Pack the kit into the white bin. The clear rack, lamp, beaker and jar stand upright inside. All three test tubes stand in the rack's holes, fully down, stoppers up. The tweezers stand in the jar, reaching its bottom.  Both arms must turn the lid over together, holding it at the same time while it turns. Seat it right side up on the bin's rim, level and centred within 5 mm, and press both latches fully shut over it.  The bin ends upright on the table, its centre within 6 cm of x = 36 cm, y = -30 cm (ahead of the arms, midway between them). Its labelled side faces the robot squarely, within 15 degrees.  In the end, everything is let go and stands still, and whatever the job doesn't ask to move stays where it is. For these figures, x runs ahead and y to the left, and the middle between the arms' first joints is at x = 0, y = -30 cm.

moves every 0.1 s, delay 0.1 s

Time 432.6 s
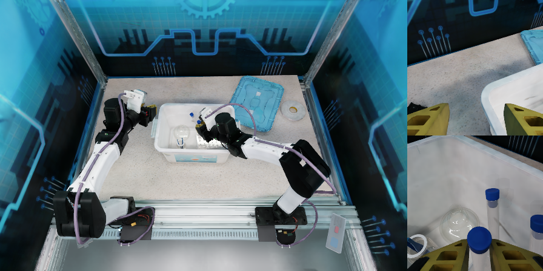C560 R496700377434541563567495574014 L446672385536537586593498463043

R500471499502498501500
R500473498502496501500
R500475495502491502500
R499476491501487502500
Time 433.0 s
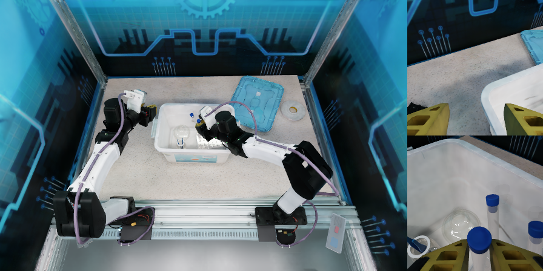C560 R496698377433541561565494575014 L446672385536537586593498463043

R501477490501485502500
R501478488501483502500
R499479489502486502500
R499480490501488502500
